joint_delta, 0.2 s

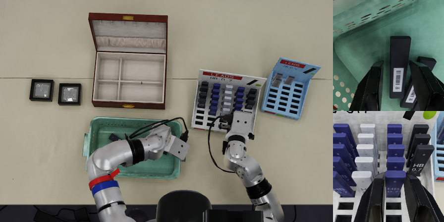R joints -27 -35 16 -18 62 40 -50, 370 -165 91, 90 -11 -43, -12 -99 0, 19. L joints -85 36 -89 2 -8 44 -66, 278 65 17, -1 2 -100, -92 40 1, 29. Camera 1 35 1367, 28 1 -96, 3 -100 0

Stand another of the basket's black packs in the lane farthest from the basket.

R503500500502500500500487 L503501499500503497500499
